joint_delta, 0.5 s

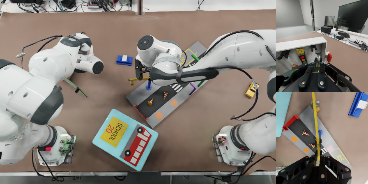R joints 30 17 28 -114 -19 117 -26, 328 -92 172, 2 -26 -97, 100 8 0, 9. L joints -91 29 63 -140 71 145 -146, 523 443 140, 60 64 -48, 73 -68 1, 11. Camera -80 21 1045, 34 1 -94, 0 -100 -1

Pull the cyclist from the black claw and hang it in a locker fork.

R500500500500500500500491 L495501502485508519492489
